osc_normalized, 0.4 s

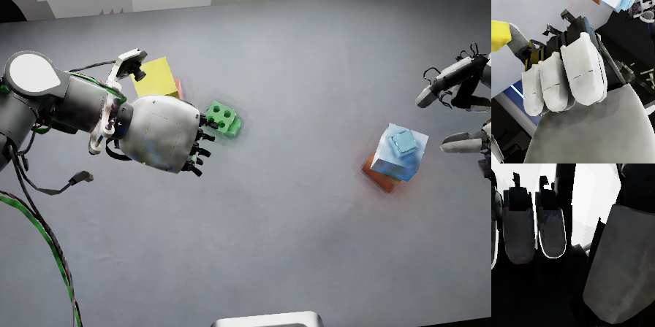R 408 -270 184, -30 92 25, -95 -31 0, 49, tips 39 112 70, 42 37 77, 26 76 4, 40 74 -8, 53 73 -26. L 435 105 124, -25 10 -96, -37 -93 0, 29, tips 37 -100 70, 36 -45 73, 20 -73 12, 33 -72 -2, 47 -71 -15. Camera 162 22 974, 26 -3 -96, -11 -99 0

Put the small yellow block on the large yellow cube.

[0.000, 0.000, 0.000, 0.000, 0.000, 0.000, -0.15, 0.000, 0.000, 0.000, 0.000, 0.000, 0.000, 0.000, 0.000, 0.000, 0.000, 0.000, 0.000, 0.000, 0.000, 0.000, 0.264, 0.041, 0.183, 0.000, 0.005, 0.290, 1.00, 0.000, 0.000, 0.000, 0.000, 0.000, 0.000, 0.000, 0.000, 0.000, 0.000, 0.000, 0.000, 0.000, 0.000, 0.000]
